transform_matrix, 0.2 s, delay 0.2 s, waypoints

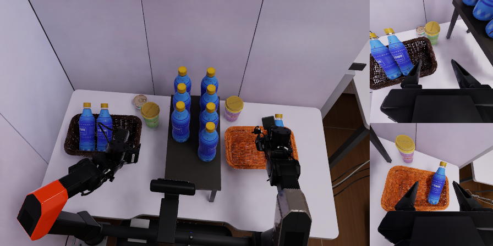R 363 -332 224, 84 -8 -53, 12 -94 33, 82. L 282 192 206, 83 -15 -54, -22 -97 -6, 72. Camera -231 -58 1262, 50 4 -86, 9 -100 0
right matrix: 0.523 0.116 0.845 0.363 0.341 -0.936 -0.082 -0.332 0.781 0.331 -0.529 0.224; gripper: 0.082
left matrix: 0.514 -0.217 0.830 0.282 -0.165 -0.974 -0.153 0.192 0.842 -0.058 -0.537 0.206; gripper: 0.072

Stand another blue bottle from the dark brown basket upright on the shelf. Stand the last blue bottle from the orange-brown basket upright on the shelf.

right matrix: 0.779 -0.131 0.613 0.347 0.136 -0.919 -0.369 -0.373 0.612 0.371 -0.699 0.184
left matrix: 0.724 0.027 0.690 0.292 -0.016 -0.998 0.056 0.303 0.690 -0.052 -0.722 0.186; gripper: 0.074
